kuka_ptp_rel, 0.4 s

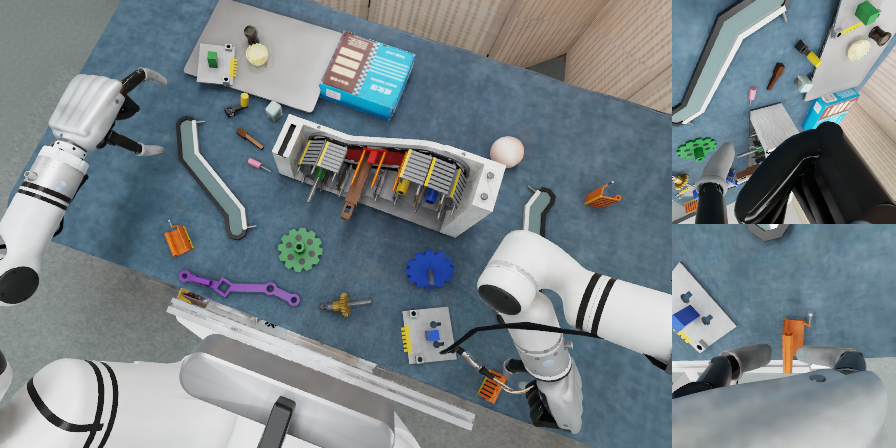R joints 59 -86 25 -97 84 101 -20, 151 -320 67, -10 28 -96, -23 -94 -25, 21, tips 3 99 119, -8 120 145, -14 81 85, -30 80 74, -46 82 66. L joints -8 -69 -3 -99 79 84 8, 346 371 188, 45 -56 -69, 88 16 45, 95, tips 12 70 143, 24 157 146, 22 86 74, 40 82 70, 57 84 62. Camera 138 -5 751, 24 8 -97, 33 -94 1

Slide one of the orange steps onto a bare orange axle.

R: PTP_REL {A1 -0.34, A2 -3.83, A3 -1.45, A4 3.91, A5 -1.78, A6 -0.90, A7 -0.78}
R: GRIP(27.0)
L: GRIP(95.0)
